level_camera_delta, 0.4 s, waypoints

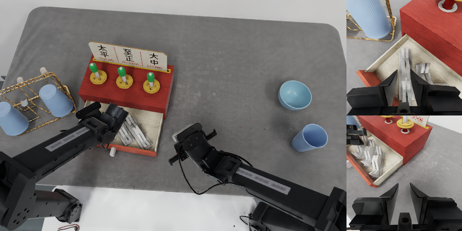R 52 791 246, -36 71 61, 84 -4 54, 30. L -243 830 305, -35 81 46, 81 2 58, 30. Camera 876, 2 92 38, 100 -2 0

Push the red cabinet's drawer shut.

R502445528526517511501 L505451481500513498501
